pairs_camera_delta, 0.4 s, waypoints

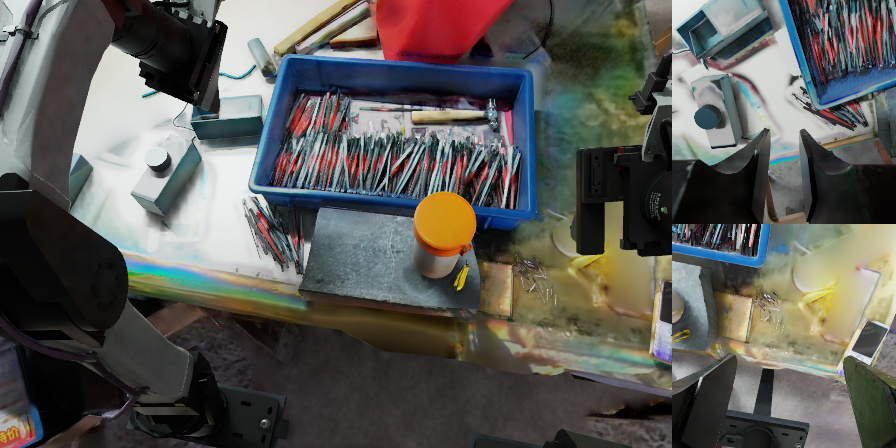R 305 0 507, 8 -16 98, 99 -6 -9, 86. L -172 -165 626, 30 2 95, 87 40 -28, 24. Camera 693, -8 -43 -90

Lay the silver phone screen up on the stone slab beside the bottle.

R: position x=+104 y=+59 z=+29 rotation rx=-10.0 ry=+3.6 rz=+13.8 grip=+1 | L: position x=+0 y=+0 z=+0 rotation rx=-0.1 ry=-0.1 rz=+0.7 grip=+1
